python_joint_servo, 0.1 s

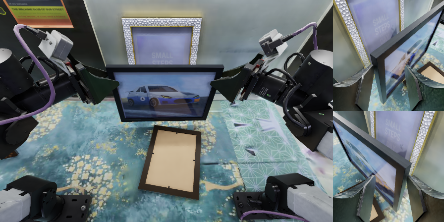R joints 6 46 28 18 -41 2, 275 -164 255, 67 74 -1, 74 -67 -5, 52. L joints -15 44 29 15 33 -1, 267 143 264, 67 -74 0, -74 -67 2, 51. Camera -79 -3 548, 63 -2 -78, -2 -100 1
right.servo_j([0.112, 0.811, 0.485, 0.310, -0.721, 0.040])
right.gripper.move(0.052)
left.servo_j([-0.265, 0.773, 0.502, 0.269, 0.569, -0.011])
left.gripper.move(0.051)

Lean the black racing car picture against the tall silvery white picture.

right.servo_j([0.147, 0.915, 0.563, 0.486, -0.777, 0.069])
right.gripper.move(0.050)
left.servo_j([-0.247, 0.905, 0.585, 0.477, 0.730, -0.026])
left.gripper.move(0.050)
